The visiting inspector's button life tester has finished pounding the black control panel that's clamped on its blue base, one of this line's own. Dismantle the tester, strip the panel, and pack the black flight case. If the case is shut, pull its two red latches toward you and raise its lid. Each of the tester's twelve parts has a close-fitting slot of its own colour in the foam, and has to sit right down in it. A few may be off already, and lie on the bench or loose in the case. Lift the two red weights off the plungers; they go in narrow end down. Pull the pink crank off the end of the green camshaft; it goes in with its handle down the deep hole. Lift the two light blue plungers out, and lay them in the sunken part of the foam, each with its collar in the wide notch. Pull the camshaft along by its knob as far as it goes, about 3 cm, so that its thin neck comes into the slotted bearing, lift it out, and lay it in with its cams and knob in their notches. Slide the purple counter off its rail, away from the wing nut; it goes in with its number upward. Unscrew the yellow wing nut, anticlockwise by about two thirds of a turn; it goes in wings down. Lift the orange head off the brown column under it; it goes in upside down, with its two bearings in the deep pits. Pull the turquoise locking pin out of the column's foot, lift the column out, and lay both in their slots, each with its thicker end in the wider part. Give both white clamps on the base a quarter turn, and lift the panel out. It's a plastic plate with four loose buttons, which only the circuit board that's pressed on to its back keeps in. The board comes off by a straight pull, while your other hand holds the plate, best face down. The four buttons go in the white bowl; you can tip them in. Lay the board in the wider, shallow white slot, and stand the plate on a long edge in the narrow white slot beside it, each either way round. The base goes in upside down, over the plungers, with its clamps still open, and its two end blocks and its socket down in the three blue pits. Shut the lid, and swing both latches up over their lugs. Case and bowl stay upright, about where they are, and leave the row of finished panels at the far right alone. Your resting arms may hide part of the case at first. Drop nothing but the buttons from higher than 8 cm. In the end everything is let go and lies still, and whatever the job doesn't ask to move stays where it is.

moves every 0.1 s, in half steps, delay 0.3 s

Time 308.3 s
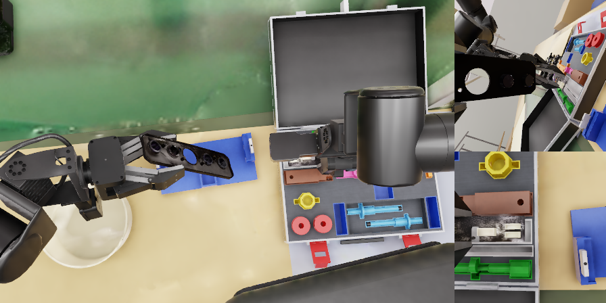C581 R548702283498600499494501600025e616619272 L483656278596518521474534590050e397602199

hold
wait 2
R500506498
R500512498
R498514498
R498514496
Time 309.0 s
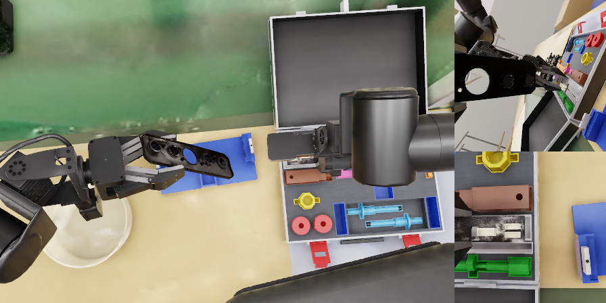C581 R548704284499600500494500600025e614620272 L483656278596518521474534590050e397602199

R498508498
R498504498e495496506
hold
hold
hold
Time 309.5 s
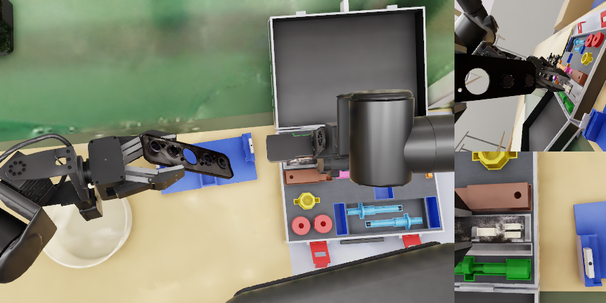C581 R548706283500600500494500600025e614620272 L483656278596518521474534590050e397602199

hold
hold
hold
hold
hold
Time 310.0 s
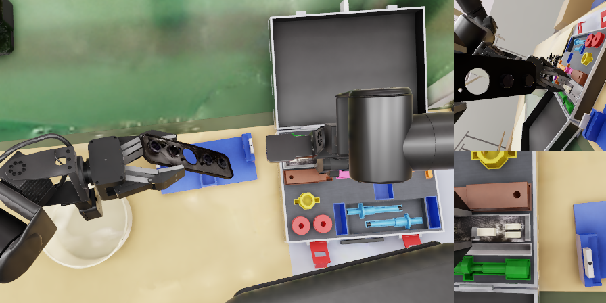C581 R548706283500600500493500600025e614620273 L483656278596518521474534590050e397602199

hold
hold
R500502500
R500502500500500498514
R500500500500500498510
R500500500500500500509
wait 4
R500480500
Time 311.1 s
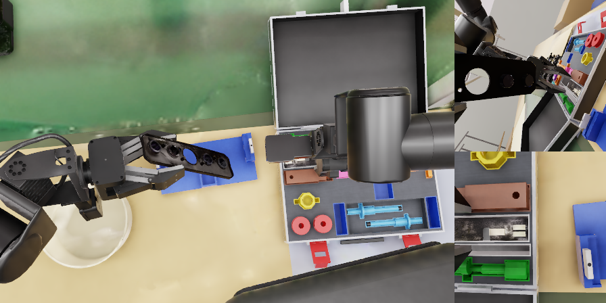C581 R548706283500600500493500600034e613618274 L483656278596518521474534590050e397602199

R500460500
R498438504
R499426516
R498450520
R501482516
hold
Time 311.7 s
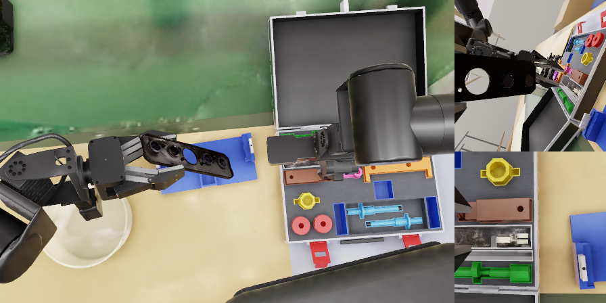C581 R548696281500600498494502600034e613614277 L483656278596518521474534590050e397602199

hold
hold
hold
R496480504509494513488 L503486508504484496490
R492458505520488524488 L507474515507468493490
